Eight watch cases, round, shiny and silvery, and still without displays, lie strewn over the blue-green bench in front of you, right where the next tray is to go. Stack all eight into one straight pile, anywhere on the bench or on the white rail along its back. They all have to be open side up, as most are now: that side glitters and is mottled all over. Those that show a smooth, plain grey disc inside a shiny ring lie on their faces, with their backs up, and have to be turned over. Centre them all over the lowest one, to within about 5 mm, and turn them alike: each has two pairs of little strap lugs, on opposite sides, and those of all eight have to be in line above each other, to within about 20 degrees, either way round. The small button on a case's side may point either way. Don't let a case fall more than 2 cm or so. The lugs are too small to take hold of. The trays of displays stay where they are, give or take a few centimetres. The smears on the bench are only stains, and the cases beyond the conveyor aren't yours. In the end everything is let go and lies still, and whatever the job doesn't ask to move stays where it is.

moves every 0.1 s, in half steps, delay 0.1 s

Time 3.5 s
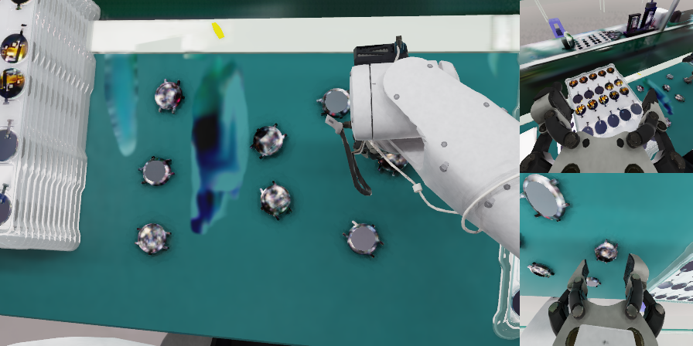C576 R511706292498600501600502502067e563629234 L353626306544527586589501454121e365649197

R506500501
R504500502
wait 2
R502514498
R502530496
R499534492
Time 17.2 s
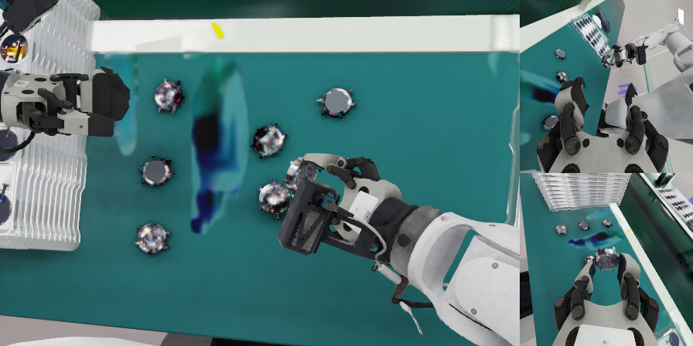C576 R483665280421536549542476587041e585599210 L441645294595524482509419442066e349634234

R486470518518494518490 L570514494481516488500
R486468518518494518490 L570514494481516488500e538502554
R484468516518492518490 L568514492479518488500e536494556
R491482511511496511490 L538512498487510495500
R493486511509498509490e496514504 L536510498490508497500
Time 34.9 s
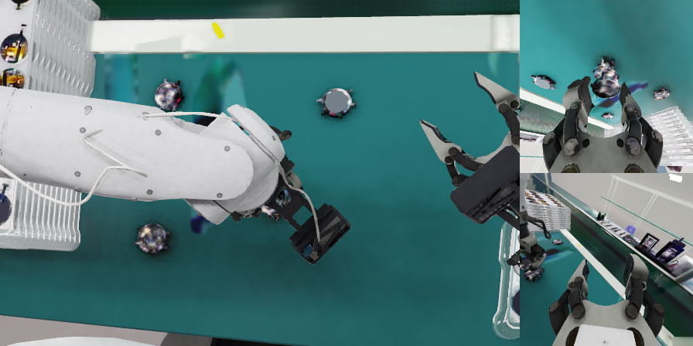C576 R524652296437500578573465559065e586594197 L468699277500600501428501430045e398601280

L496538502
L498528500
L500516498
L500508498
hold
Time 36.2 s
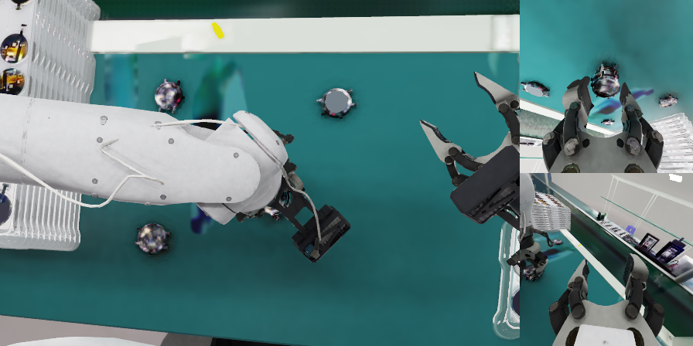C576 R524652296437500578573465559065e586594197 L467704277500600501429500430062e397603279

L494468503500492500500
L471468511500478498500
L446478518500466498500
L432490520500462500500
L434494518500462500500
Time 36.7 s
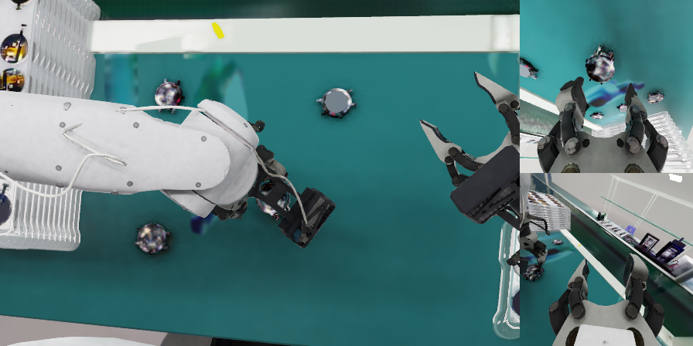C576 R524652296437500578573465559065e586594197 L457699280500600501449501414065e386601279

L431498516500462500500
L431500516500462500500e430512484
L431504516498462500500e431516480
L433506514498460500500
L433506514498460500500
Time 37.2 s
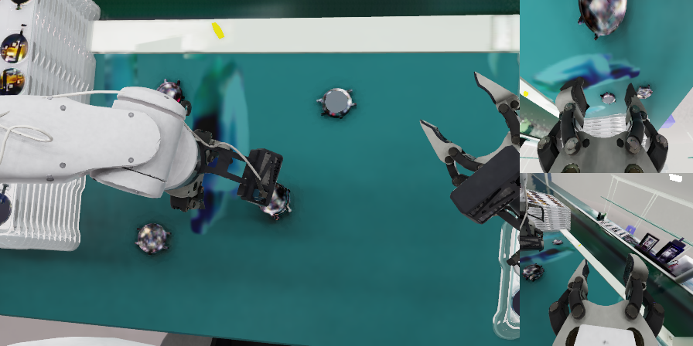C576 R524652296437500578573465559065e586594197 L440700284500600501482501402065e370602276

L433508514498462500500
L435510515500462500500
L443508512500466500500
L460506506498476500500
L468508506498480498500e472512481
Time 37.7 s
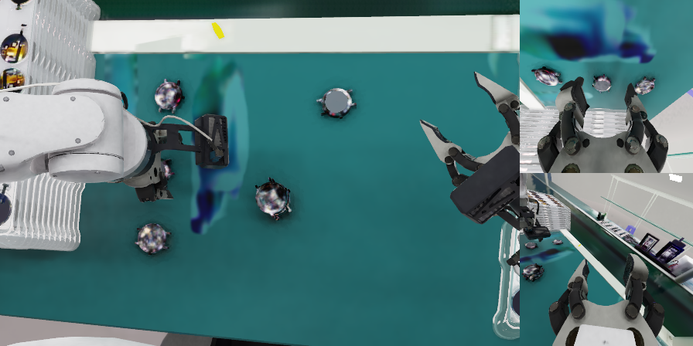C576 R524652296437500578573465559065e586594197 L427702288499600501509501400065e360602271

L473510507500482498500e474514481
L471510507500482500500
L479506506500486500500
L483504506500488500500
L486504504500492500500
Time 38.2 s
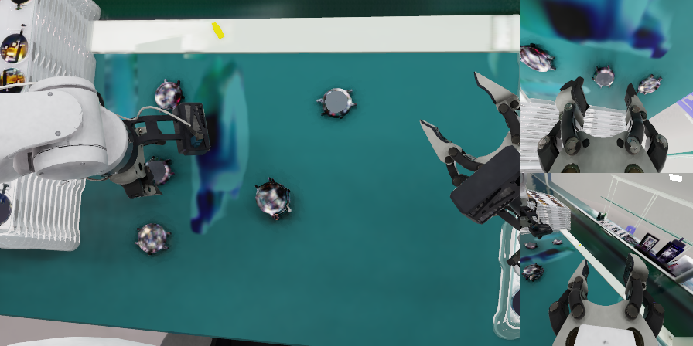C576 R524652296437500578573465559065e586594197 L422704289499600501522501402065e355604268

L492508501
L496512500
L496514500
L500512500
L500506500
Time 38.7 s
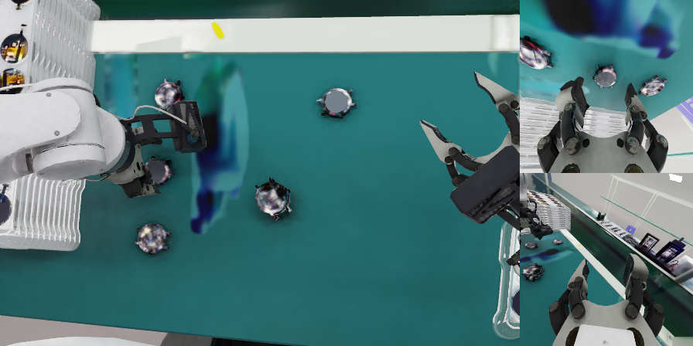C576 R524652296437500578573465559065e586594197 L421706290499600501524501403065e355605267

hold
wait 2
L498514500
L498528500
L498532498
L500526498
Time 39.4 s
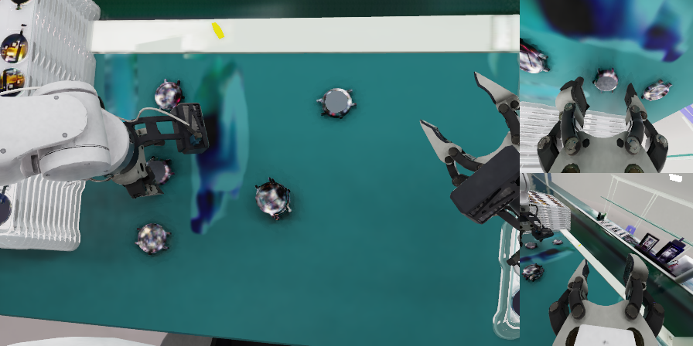C576 R524652296437500578573465559065e586594197 L421711290500600501524501403065e356607267

L500516500
L500508500
L500504500500500500490
L500502498500500500490
L500500498500500500493
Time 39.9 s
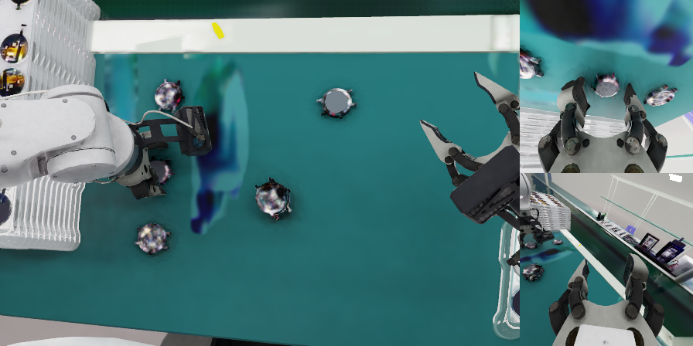C576 R524652296437500578573465559065e586594197 L421713290499600501524501403056e357608267

hold
hold
hold
hold
L500500500500500500460
L500502500500500500460
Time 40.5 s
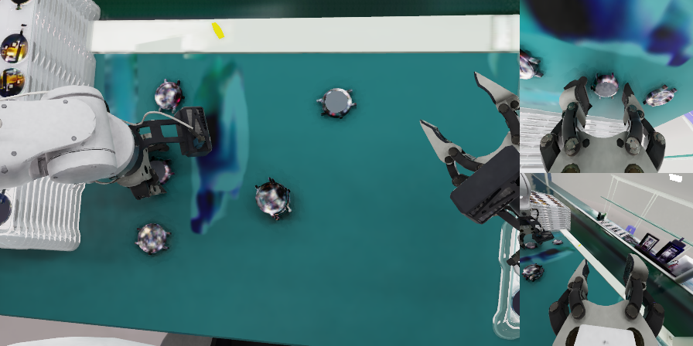C576 R524652296437500578573465559065e586594197 L421713290500600501524501403042e357608267

L500502500500500500460
L500500500498500500460
L502484500498498496460
L504468500497496490490
L520450502494494479490
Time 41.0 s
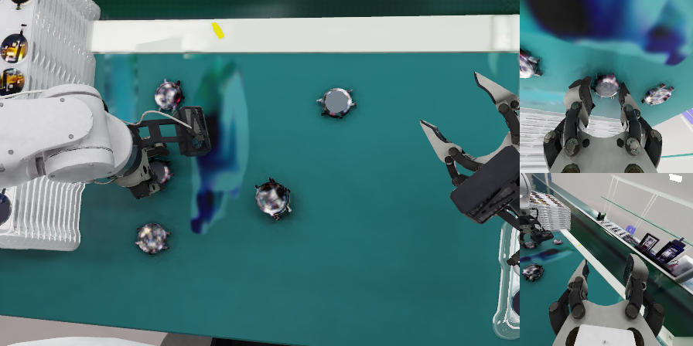C576 R524652296437500578573465559065e586594197 L422709289505600498525497403042e354607266

L534442502490492467490
L543440503490490463490e461494472
L543444503490490465490e467500472
L548446499488490463490
L548448499488490463490
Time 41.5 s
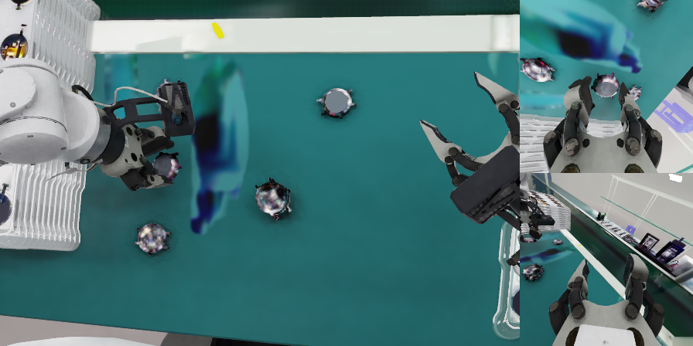C576 R524652296437500578573465559065e586594198 L433695288537592489529477407042e347605261

R485500496504492498500 L548450501490490465490
R471500491508482495500 L550450498490490465490
R456500489509474495500 L550450496488492463490
R453498491513472492500 L550450498488492463490
R449498490513472492500 L548452501488490465490
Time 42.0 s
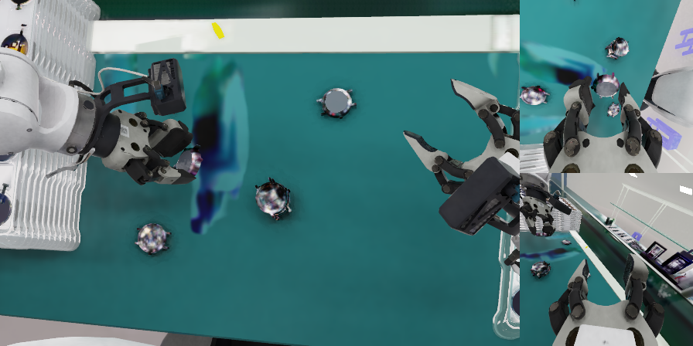C576 R515652293424498565559456568065e586596202 L447682287566573484525458413042e344606257

R449498490513472494500 L548452501488490465490
R449498490513472494500 L548452499488490465490e498528484
R451500489513472492500 L550452498488490465490e502532484
R450498487513470492500 L552452498488490463490
R451496489513470494500 L552452498488490463490
